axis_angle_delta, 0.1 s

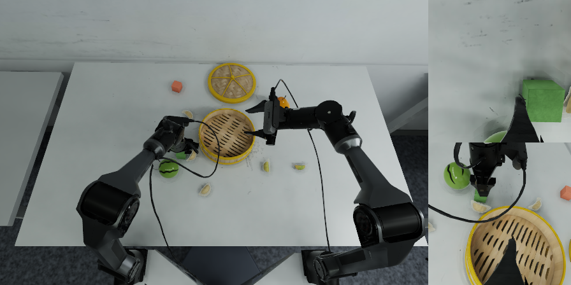R 394 -66 232, 23 78 -58, 96 -9 26, 63. L 377 164 56, 17 0 -98, -9 -100 -1, 50. Camera 52 51 840, 41 -1 -91, 1 -100 2

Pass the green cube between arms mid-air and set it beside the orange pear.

right position: 0.0 0.0 0.0; rotation: -0.49 -0.87 -0.05 0.1; gripper: 6.2
left position: 0.1 0.0 -1.5; rotation: -0.21 -0.59 0.78 0.6; gripper: 4.9
